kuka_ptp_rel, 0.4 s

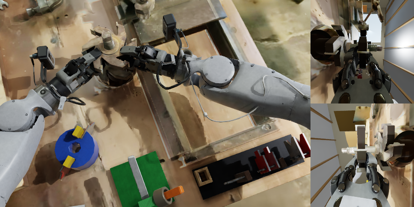R joints -17 -61 -6 -65 75 -22 13, 599 11 118, 59 80 -5, -4 -4 -100, 18. L joints 24 -61 -9 -48 -73 -24 -40, 610 82 119, 50 -86 -5, 3 -4 100, 18. Camera 223 42 798, 30 -9 -95, -29 -96 0

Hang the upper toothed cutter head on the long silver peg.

R: PTP_REL {A1 1.34, A2 1.34, A3 0.41, A4 -2.70, A5 0.18, A6 1.69, A7 -0.91}
R: GRIP(0.0)
L: PTP_REL {A1 0.44, A2 1.69, A3 -3.46, A4 -3.57, A5 2.51, A6 2.92, A7 1.05}
L: GRIP(0.0)
